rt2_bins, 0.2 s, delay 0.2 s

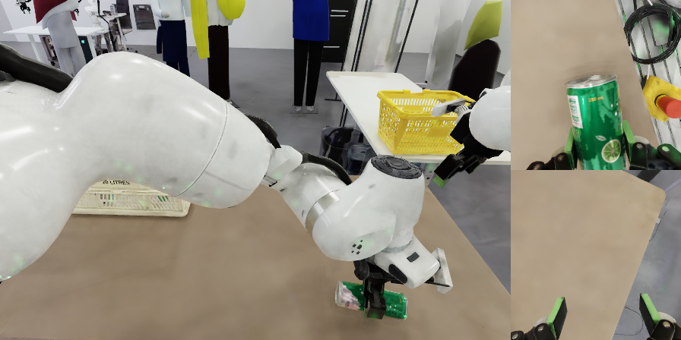R 465 -456 217, 30 -4 -95, 40 -90 17, 88. L 242 -228 50, -3 -13 -99, -98 21 0, 54. Camera -89 15 612, 82 0 -58, 2 -100 2

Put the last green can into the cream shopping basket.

0 128 128 128 128 128 128 0 147 160 151 128 129 149 215
